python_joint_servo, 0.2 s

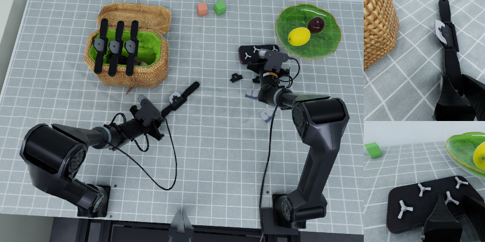R joints 10 128 -60 28 -38 -15, 527 -259 24, 89 -14 -44, -16 -99 -1, 33. L joints -23 98 -21 26 -30 -9, 277 123 13, 52 -48 -71, -69 -73 -1, 24. Camera -4 32 878, 30 1 -95, 5 -100 0
right.servo_j([0.171, 2.239, -1.055, 0.492, -0.671, -0.264])
right.gripper.move(0.033)
left.servo_j([-0.407, 1.712, -0.360, 0.453, -0.523, -0.154])
left.gripper.move(0.024)

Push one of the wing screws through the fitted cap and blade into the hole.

right.servo_j([0.175, 2.242, -1.053, 0.493, -0.656, -0.265])
right.gripper.move(0.016)
left.gripper.move(0.000)
